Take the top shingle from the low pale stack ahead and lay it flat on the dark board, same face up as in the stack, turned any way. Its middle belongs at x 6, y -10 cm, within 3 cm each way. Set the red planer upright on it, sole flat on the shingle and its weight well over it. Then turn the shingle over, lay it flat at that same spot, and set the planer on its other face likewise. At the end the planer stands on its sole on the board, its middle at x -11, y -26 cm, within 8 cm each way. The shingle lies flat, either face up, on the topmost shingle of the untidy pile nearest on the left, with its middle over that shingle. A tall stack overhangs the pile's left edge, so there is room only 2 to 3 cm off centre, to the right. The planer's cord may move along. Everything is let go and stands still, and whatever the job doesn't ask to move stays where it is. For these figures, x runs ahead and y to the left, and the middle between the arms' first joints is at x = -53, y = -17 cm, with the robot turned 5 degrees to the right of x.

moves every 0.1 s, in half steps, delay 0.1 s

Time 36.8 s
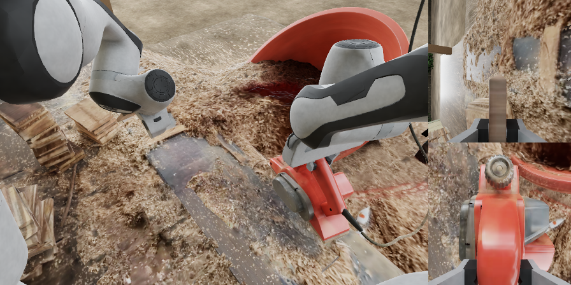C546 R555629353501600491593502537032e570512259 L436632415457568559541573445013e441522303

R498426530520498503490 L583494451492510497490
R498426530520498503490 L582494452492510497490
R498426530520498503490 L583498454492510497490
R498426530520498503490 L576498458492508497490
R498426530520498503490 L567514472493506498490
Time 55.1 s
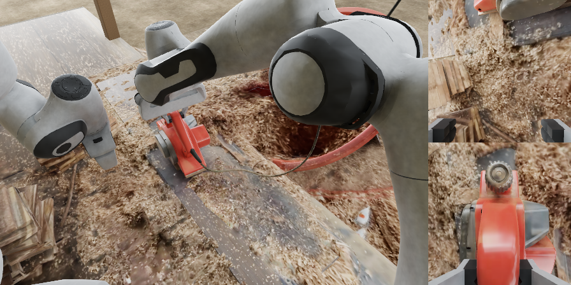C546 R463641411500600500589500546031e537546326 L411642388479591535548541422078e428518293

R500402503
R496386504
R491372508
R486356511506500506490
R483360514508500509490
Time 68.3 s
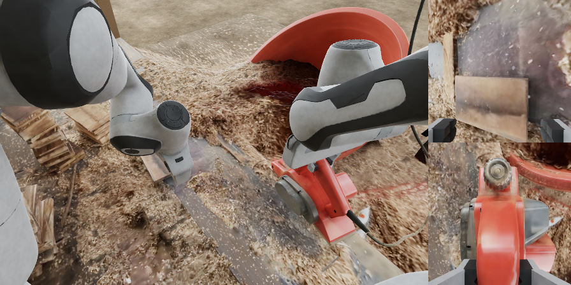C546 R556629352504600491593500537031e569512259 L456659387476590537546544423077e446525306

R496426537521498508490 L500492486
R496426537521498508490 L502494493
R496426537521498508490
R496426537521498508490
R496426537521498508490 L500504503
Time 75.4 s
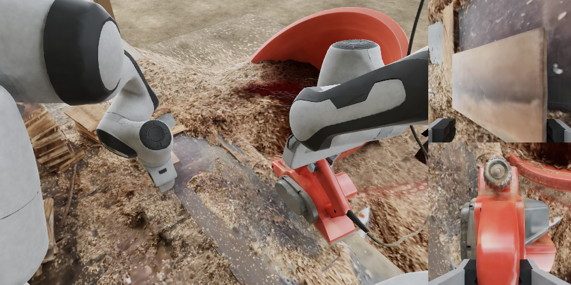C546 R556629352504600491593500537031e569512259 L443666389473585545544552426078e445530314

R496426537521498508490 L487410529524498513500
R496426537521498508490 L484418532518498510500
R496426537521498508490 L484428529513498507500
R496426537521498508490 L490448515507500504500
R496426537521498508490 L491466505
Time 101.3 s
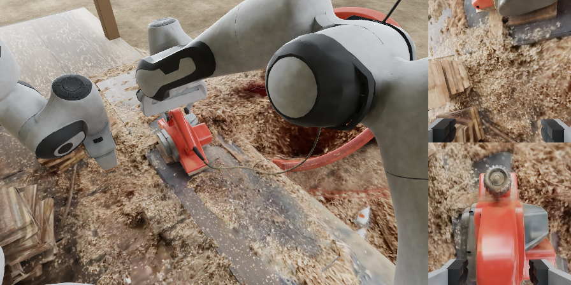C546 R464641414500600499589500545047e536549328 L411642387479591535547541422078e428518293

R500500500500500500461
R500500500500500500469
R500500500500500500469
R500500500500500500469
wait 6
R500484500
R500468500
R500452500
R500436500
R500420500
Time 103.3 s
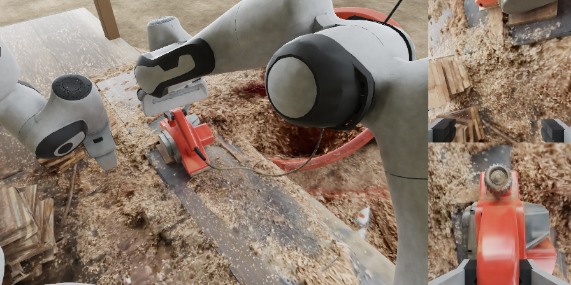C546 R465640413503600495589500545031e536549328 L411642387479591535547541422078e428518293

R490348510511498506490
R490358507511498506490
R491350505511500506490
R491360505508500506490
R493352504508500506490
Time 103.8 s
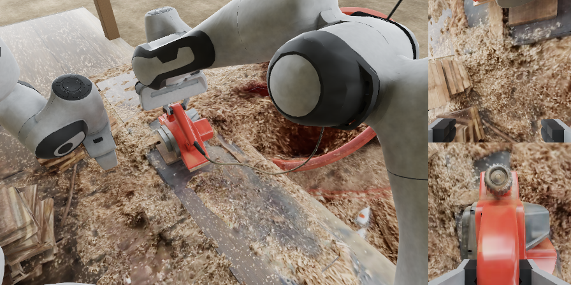C546 R465634414502600496589500545031e537547327 L411642387479591535547541422078e428518293

R494362506510500504490
R494370506511498506490
R494378506511498506490
R493384504511498506490
R494386503510500504490
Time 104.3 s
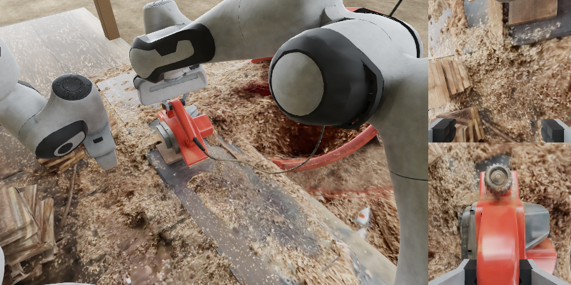C546 R465631414502600495589500545031e537547327 L411642387479591535547541422078e428518293

R494386503510500504490
R493386504510500504490
R493386504511500506490
R514388489511500506490
R536390471511500506490
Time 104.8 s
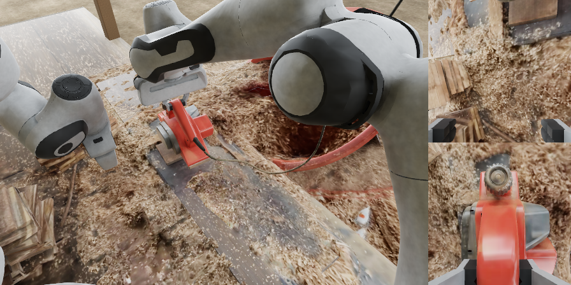C546 R465631414503600495589500546031e537546326 L411642388479591535547541422078e428518293

R558392453511500506490
R576396438511500506490
R578396434514498506490
R582398427514498506490
R582400424514498506490
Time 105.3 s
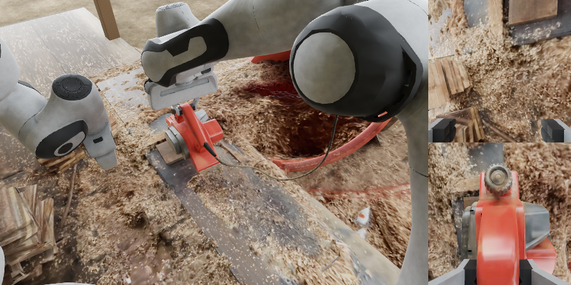C546 R474631407503600493589501545031e542539322 L411642388479591535547541422078e428518293

R580402424514500506490
R582404424517500506490
R585406424517500506490
R582406427517500506490
R585406427517500506490
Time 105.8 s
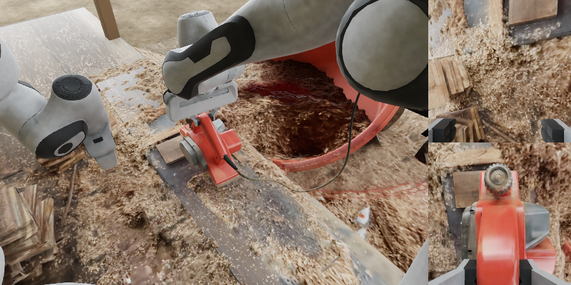C546 R488632396503600492589501546031e549528312 L411642388479591535547541422078e428518293

R584408428517500506490
R581410431518500505490
R581410431520500506490
R584412431520500506490
R578414437520500506490
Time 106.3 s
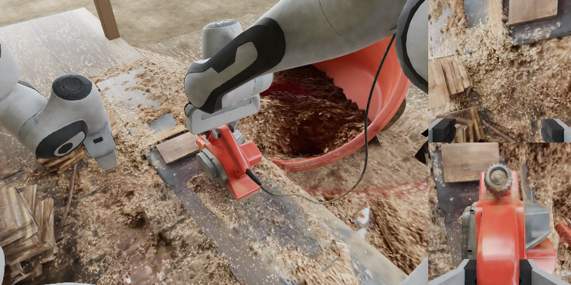C546 R501633384502600491589502546031e555520302 L411642388479591535547541422078e428518293

R582414438521500505490
R583416440521500505490
R563416456521500505490
R552428467521502505490 L529502511
R542440477521502505490 L556506521
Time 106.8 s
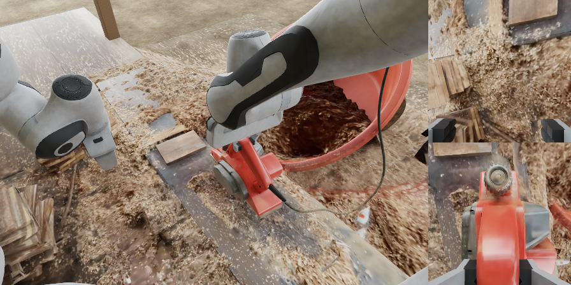C546 R514633372502600491589502546031e559516291 L411642388479591535547541422078e429518294

R526442489520502506490 L556506521
R518446499520500506490 L570508527
R510446507520500506490 L579510530
R507446513520500506490 L584510533
R502446517520500506490 L591512535
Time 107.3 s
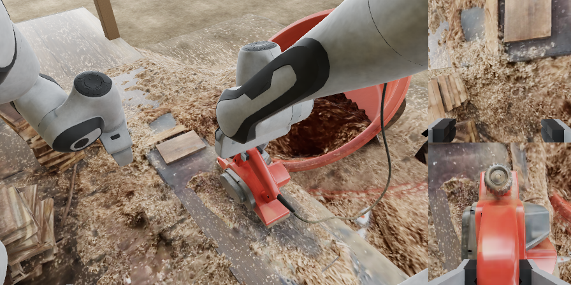C546 R518637368502600491589502546031e560515288 L422643391480592535547540421078e431519296

R502446520518502505490 L593512536
R501446521518502505490 L591512537
R501446521518502505490 L591512537
R501446521518502505490 L592514539
R501446521518502505490 L591514537
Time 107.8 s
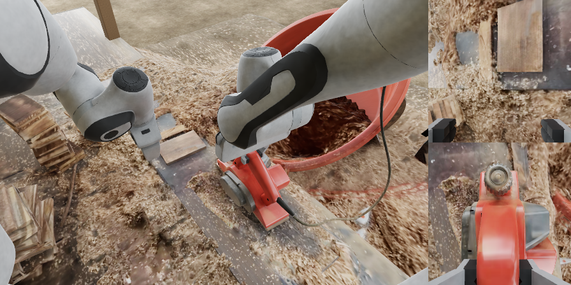C546 R518639368502600492589502546031e560515289 L439644397480591535546541421078e436521300

R502446520518502505490 L592514539
R504446521518502505490 L592514539
R504444521518502502490 L587514536
R502442523518500502490 L566512528
R502444523518500502490 L539508518
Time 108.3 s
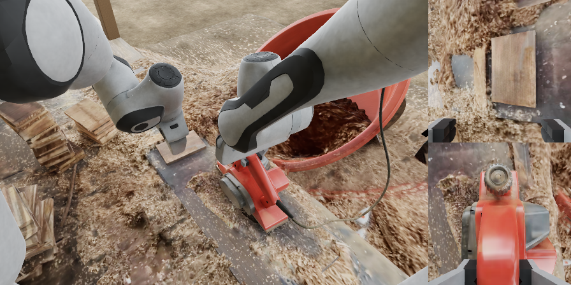C546 R518642368501600492589503546031e560516291 L456646403480591535545541421078e441524305

R502448523518500502490 L518506510
R502454523518500502490 L504502504
R504458521518500502490
R505466517518500502490
R507470513518500502490
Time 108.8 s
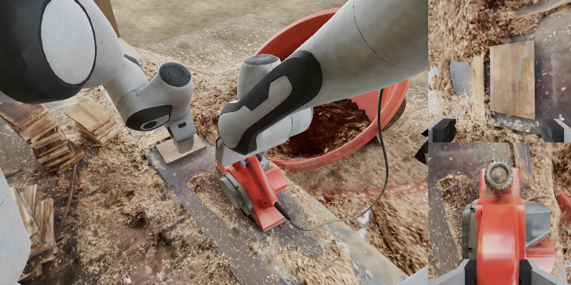C546 R518643368501600492589503546031e559516292 L459647405479591535546541421078e442525307

R508474512518500502490
R510480507518500502490
R511484506517500500490
R511490503517500500490
R513496502516500502490
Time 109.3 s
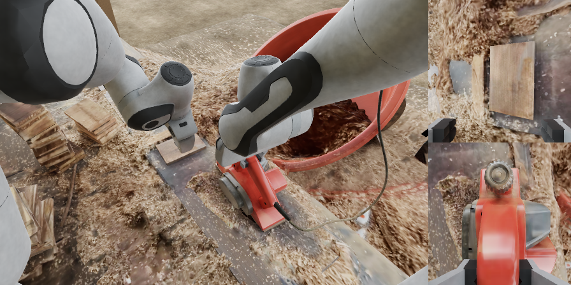C546 R518643368500600493589503546031e559516292 L459647405479591535547540422078e443525307

R513500499514500500490
R514502498514500500490
R514502498513500499490
R514502498513500499490
R514502498513500499490
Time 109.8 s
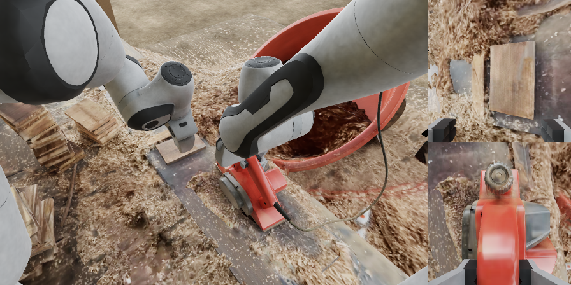C546 R518643368500600495589503546031e559516291 L459647405479591535547541422078e443525307

R514502498511500500490
R514502498511500500490
R514502498511500500490
R514502498511500500490
R514502498511500500490
R514502498511500500540
R514502498511500500540
R514502498510500499540
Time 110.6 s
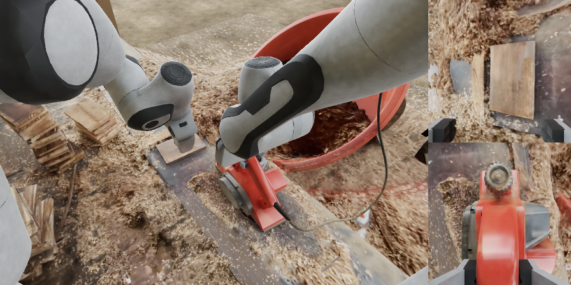C546 R518643368499600496589503546043e559516291 L459647405479591535547541422078e443525307

R516502493507500499524
R513498493506500497506
R509496495
R504494496
R500496497
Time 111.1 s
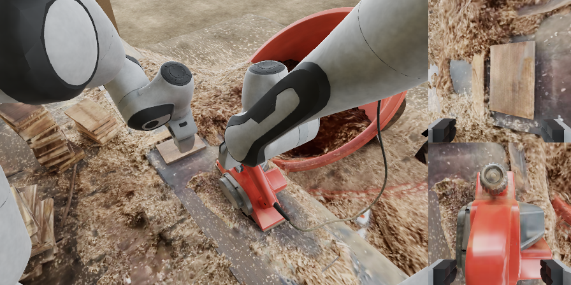C546 R520644368500600500589500546076e560515290 L459647405479591535547541422078e443525307

hold
hold
hold
R497480500 L516512523
R497456500 L531522547503500500500
R497454500 L533524549
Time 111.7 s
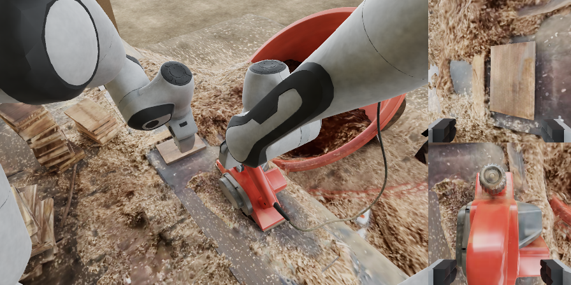C546 R520643368500600501589500546076e560515288 L460647406479591535547541422078e443526308

R500436497 L542532562503500503500
R502424496494502500500 L546538569
R502416493493502501500 L549540578503500503500
R520416486494504503500 L552542583504498504500
R540420478496506504500 L552544586
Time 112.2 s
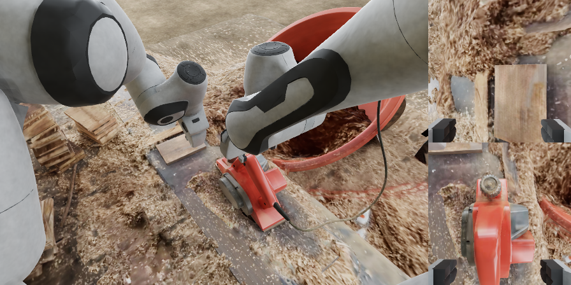C546 R521632368502600502589497545076e563513280 L467651416479590537546543422078e447532316

R553430474494506506500 L548540582
R567440466494508506500 L545538579503498503500
R575448459494508506500 L541534575
R575456456496508504500 L535530569503500503500
R576456455496508504500 L528532559
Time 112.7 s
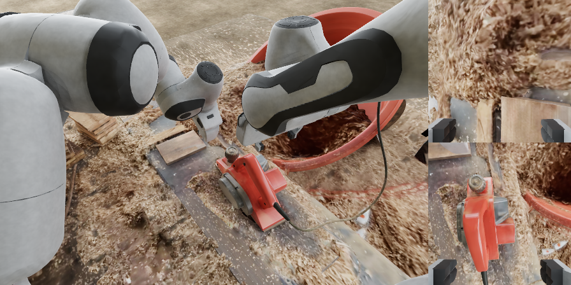C546 R532620365502600502592497539076e567512266 L476657428477589539546545424078e452542324

R577454454496508507500 L523536550
R573456455496508507500 L517536541501500501500
R575454456496508507500 L509536530
R576454455497508506500 L502534520
R573456458497506506500 L500530514
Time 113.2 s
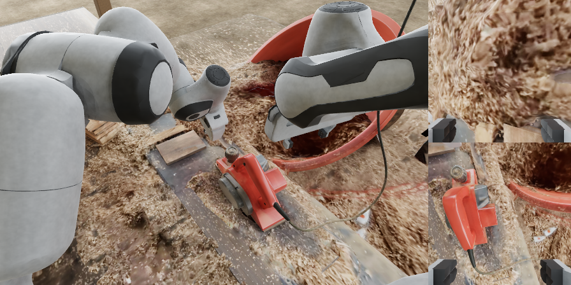C546 R547613359502600501595498531076e571513252 L480663434477589540546546424078e455550329

R549468467 L497524511
R527480477 L497522511
R509490483 L496518510
R500498489496494501500 L494516511
R500500492496494501500 L491512508
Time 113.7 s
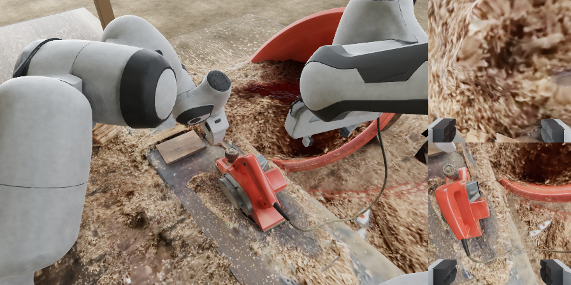C546 R554609355501600502596499528076e572516243 L480668434476589539546545424078e456553331

R500498494 L490508507
L484504504
L482502501
L477500497
R497498503 L475500491
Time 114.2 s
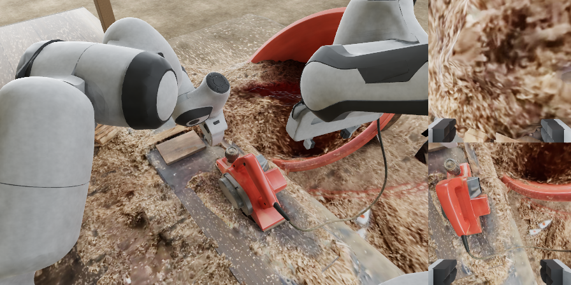C546 R555609354501600500595499530076e572516243 L479669435475589538547546424078e456554332

R497498503 L468500484
R497498503 L464498477
L460496472
L455492468
L449492463
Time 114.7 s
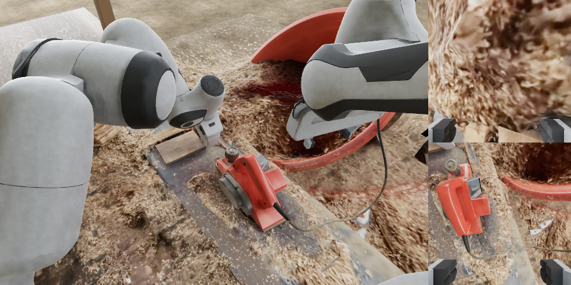C546 R555609354500600500595500530076e572516243 L475670434476589539547546425078e455553331

L446492461
L446492458
L447492459
L449492458
L449492458
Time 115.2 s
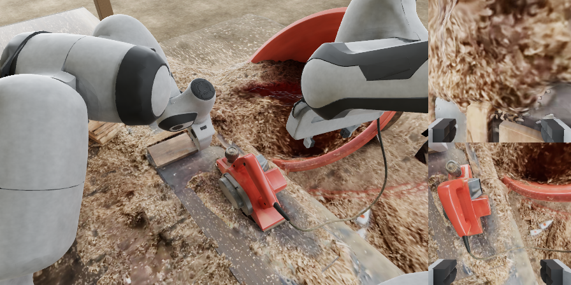C546 R555608354500600500595500530076e572516243 L468670430475588540546547425078e453550330

L451492458
L454492461
L465492467
L477492473
L486466474
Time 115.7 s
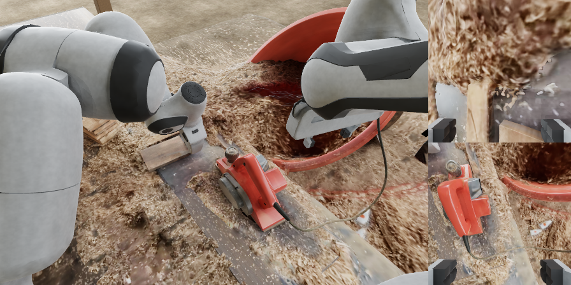C546 R555608354500600500595500530076e572516243 L462670427475588540546547425078e452548328

L495440474
L487434452
L478438427
L471454414496502498500
L464468402
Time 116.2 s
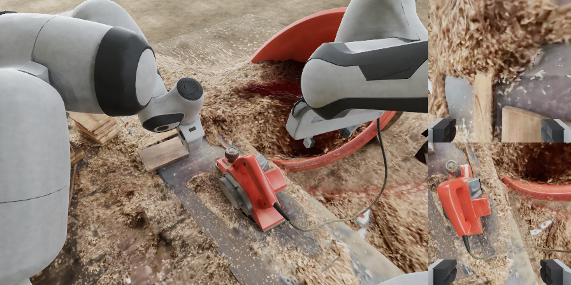C546 R555608354500600500595500530076e572516243 L461663422475588540546547425078e451541324

L463474397
L464478399497502497500
L475480419
L482478429
L484480440499500496500
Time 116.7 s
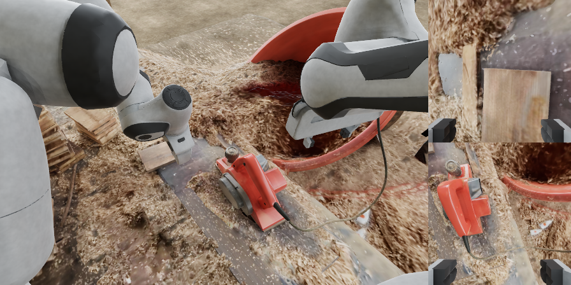C546 R555608354500600500595500530076e572516243 L454661407476589538546545423078e448533317

L487482446
L488484453
L488484459
L491486464
L494486470
